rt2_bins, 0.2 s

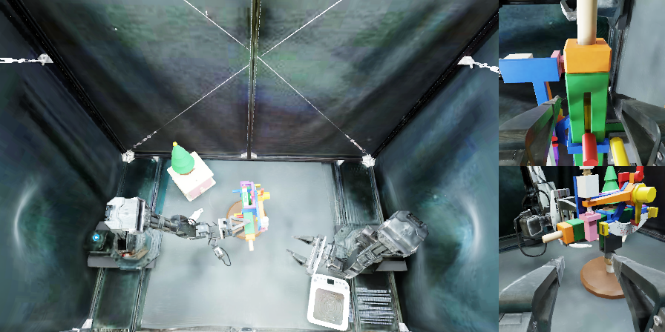R -19 -159 194, 40 91 9, 91 -39 -9, 48. L 58 4 173, 12 -99 0, -3 0 -100, 52. Camera -217 19 1256, 44 -1 -90, 1 -100 2

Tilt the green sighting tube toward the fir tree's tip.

0 128 128 128 128 128 128 60 129 128 128 129 126 128 69
